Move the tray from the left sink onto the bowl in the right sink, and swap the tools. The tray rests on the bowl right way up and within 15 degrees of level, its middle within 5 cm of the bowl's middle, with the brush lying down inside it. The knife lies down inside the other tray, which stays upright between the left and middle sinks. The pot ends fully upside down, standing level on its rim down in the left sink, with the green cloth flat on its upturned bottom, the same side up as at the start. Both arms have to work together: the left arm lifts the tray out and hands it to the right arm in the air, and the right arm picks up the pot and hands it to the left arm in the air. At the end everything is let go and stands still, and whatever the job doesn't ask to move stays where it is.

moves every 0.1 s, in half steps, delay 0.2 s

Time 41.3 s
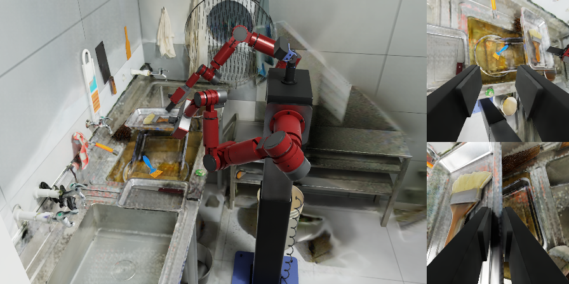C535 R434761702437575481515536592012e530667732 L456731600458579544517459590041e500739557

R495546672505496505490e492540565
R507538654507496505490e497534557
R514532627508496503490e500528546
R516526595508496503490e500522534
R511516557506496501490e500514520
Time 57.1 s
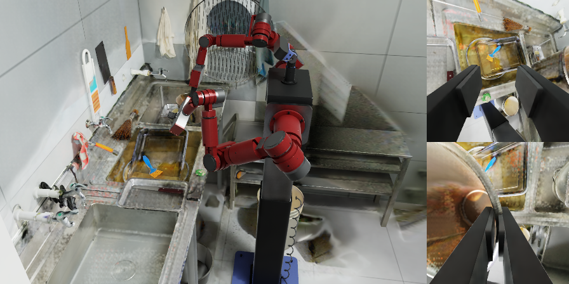C535 R470734689478596486512517598004e553658693 L454729612460574554536459583041e501739557

L495492593510538519500e500502504
L498494597511538521500e502500504
L500492597513536523500e500500504
L499492593515534522500e500500504
L499492589517530522500e500500504
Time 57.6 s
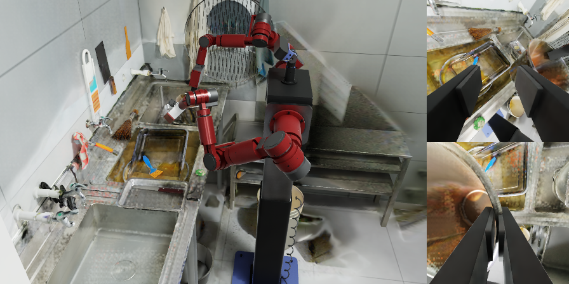C535 R470734689478596486512517598004e553658693 L453727636468561572569462562041e501739558

L500492583517526522500e500500504
L497492573517522520500e500500504
L494490565519516520500e500500504
L492492553517512520500e502502504
L491496543514510516500e500500504
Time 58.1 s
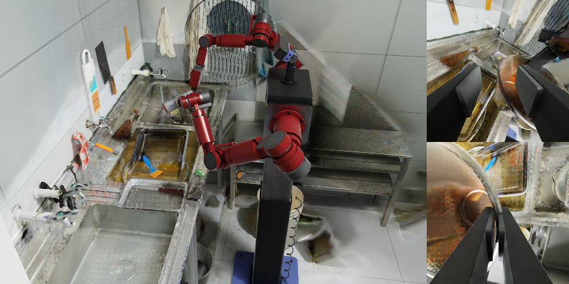C535 R470734689478596486512517598004e553658693 L452722661478538590590473534040e501739559

L490494535512506515500e500498504
L489496528510504513500e500498504
L492498519507502507500e500500502
L495500509504500503500e500500500
Le500500500
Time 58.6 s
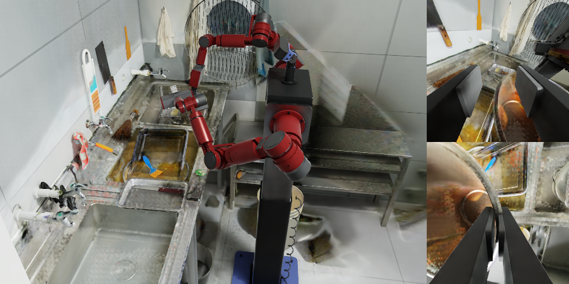C535 R470734689478596486512517598004e553658693 L449721669479526594595482526040e501739560

hold
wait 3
R496488499
R494474499
R494470501500500502497
R494472501
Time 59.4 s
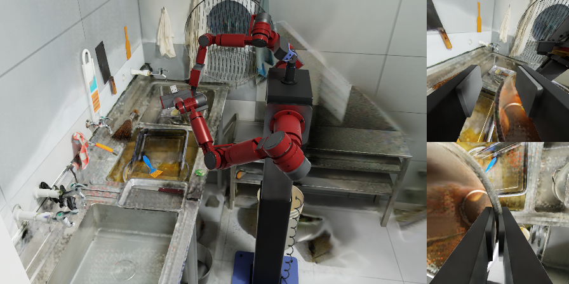C535 R469731688478596486512517598004e552658694 L449721670479524595595483526040e501739560

R494478501
R496486500
R498494500
hold
hold
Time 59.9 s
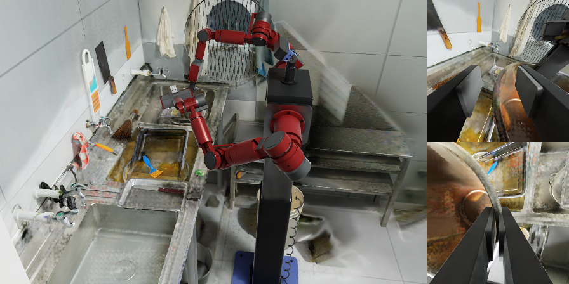C535 R468726688477596486511517598004e552658695 L449721670479524595595483526040e501739560

hold
L500500500500500500460
L500500500500500500460
L500500500500500500478
L500500500500500500494
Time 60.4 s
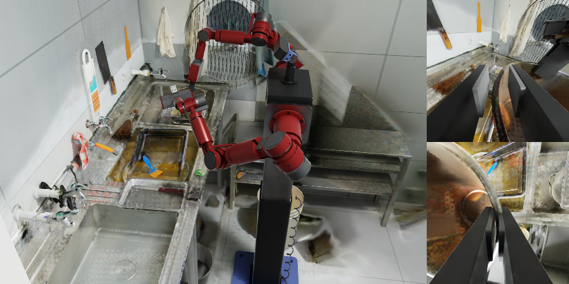C535 R468726688477596486512517598004e552658695 L449721670479524595595483526015e501739560

L502500500500500500494
L502500500500500500494
hold
hold
hold
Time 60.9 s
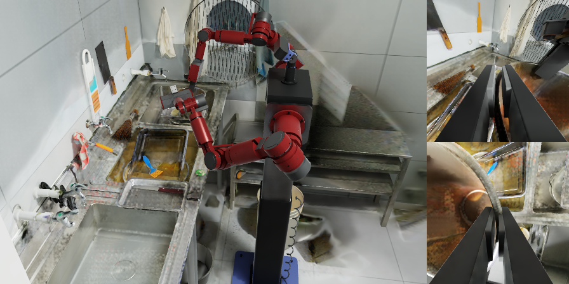C535 R468726688477596486512517598004e552658695 L449721670478524595595483526007e501740560

hold
R500500500500500502533
R500500500500500502533
R500500498500500500518
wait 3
R502488502
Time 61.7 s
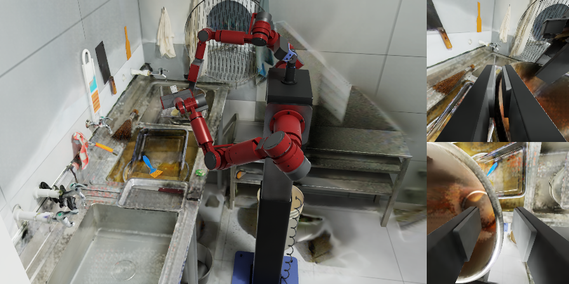C535 R468726688476596486512517598036e552657695 L449721670479525595595483526007e501740560

R504476503
R505460509
R508450513
R512450529
R515454542
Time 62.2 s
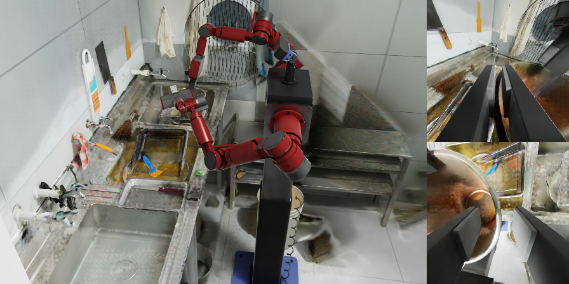C535 R470720689477596486512517598036e553656697 L449721670479525595595483526007e501740560

R513462541
R510468535
R504482518
R500494504
hold
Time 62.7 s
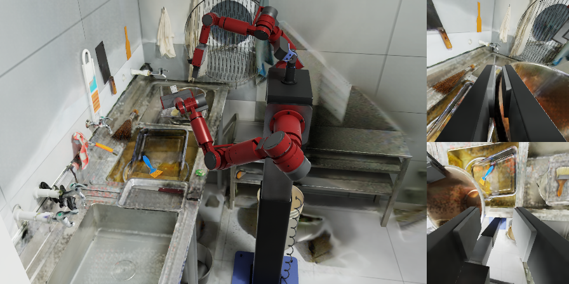C535 R473710698476596486512517598036e556652701 L449721670479525595595483526007e501740559

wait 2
L498500498501500496494e500498500
L491498491508498485494e500504496
L481496480517496472494e503514492
L472496467525494459494e507524489
L462494454534492447494e510532485
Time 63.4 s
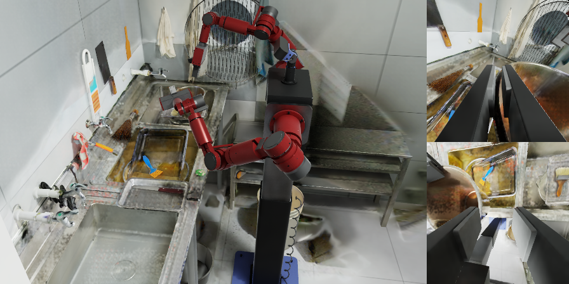C535 R473710698476596486512517598036e556652702 L448720669480522596593474526007e502741559

L450492440543490438494e514538480
L438492423548488432494e518542480
L427494402555488425494e521546477
L417498381563486424494e525548475
L408506356567484423494e529550476
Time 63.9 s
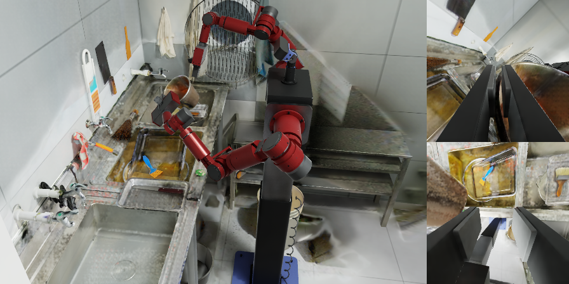C535 R473710698476596486512517598036e556652702 L435718652476495597559420510007e505750554

L405516330571484425494e533550476
L408528306576482430494e537548475
L415542285581480436495e541548477
L429556269582480444495e541544477
L448568257580478450495e544542478
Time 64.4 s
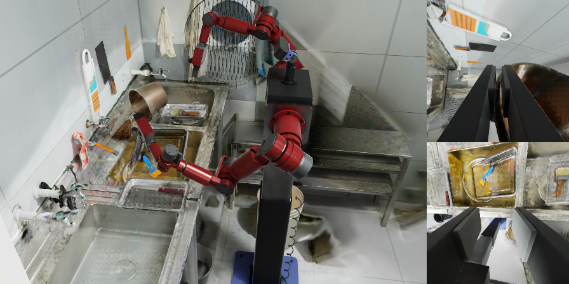C535 R473710699476596486512517598036e556652702 L411720607446459573497414449006e514763548

L469576250577476458495e544538480
L494580257573476469495e542534483
L516582266570474477495e540530485
L534578282563474484495e539526487
L545570309553476489495e535522490
